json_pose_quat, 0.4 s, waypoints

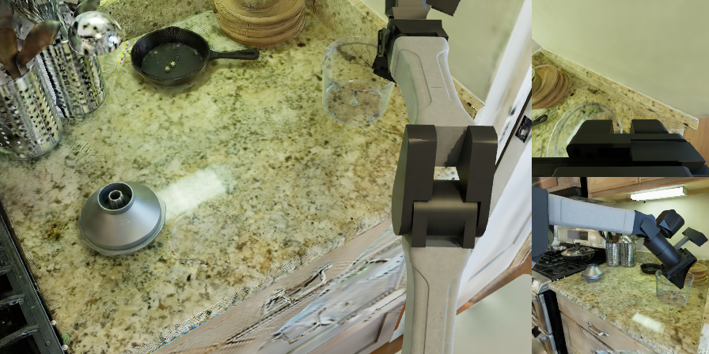R 488 -326 123, 47 -56 -68, -83 -55 -12, 3. Camera -77 254 850, 53 -31 -79, -50 -87 0
{"arm": {"position": [0.488, -0.326, 0.123], "rotation": [0.137, 0.797, -0.454, 0.373], "gripper": 0.003}}

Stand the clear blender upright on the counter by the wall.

{"arm": {"position": [0.489, -0.330, 0.093], "rotation": [0.144, 0.799, -0.462, 0.357], "gripper": 0.000}}
